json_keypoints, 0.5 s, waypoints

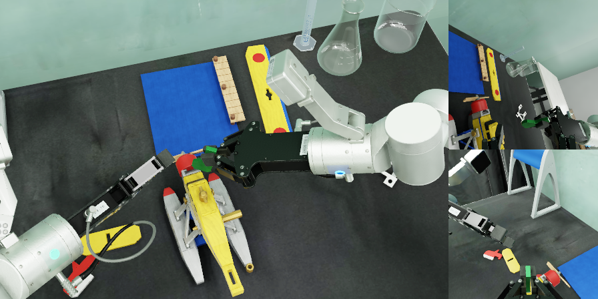R 465 -6 204, 37 86 -36, 90 -43 -8, 6. L 458 73 208, 57 -78 -24, -21 -43 88, 70. Camera 98 64 821, 51 -12 -85, -23 -97 0
{"right": {"points": [420.1, -109.0, 246.5, 453.4, -0.7, 204.8, 476.6, -11.7, 202.8]}, "left": {"points": [389.4, 166.9, 237.2, 448.6, 53.7, 247.3, 467.6, 92.1, 168.4]}}

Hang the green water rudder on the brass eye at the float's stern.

{"right": {"points": [410.8, -148.3, 207.8, 412.2, -40.3, 154.6, 432.1, -42.6, 154.2]}, "left": {"points": [400.0, 202.2, 229.8, 435.4, 79.5, 218.4, 475.4, 130.1, 155.4]}}
